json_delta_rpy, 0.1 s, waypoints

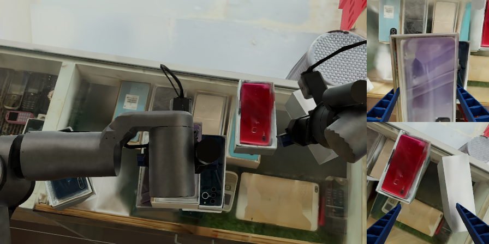R 480 -262 120, 32 12 -94, 37 -93 1, 100. L 389 2 123, 27 0 -96, 2 -100 0, 93. Camera 143 -24 958, 37 2 -93, 7 -100 0

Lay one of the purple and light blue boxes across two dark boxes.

{"right": {"position": {"x": 23.9, "y": -58.6, "z": -2.0}, "rotation": {"roll": 0.1, "pitch": 0.2, "yaw": 4.1}, "grip": 1.00}, "left": {"position": {"x": 0.7, "y": -10.0, "z": -14.0}, "rotation": {"roll": -0.1, "pitch": -0.5, "yaw": -1.1}, "grip": 0.75}}
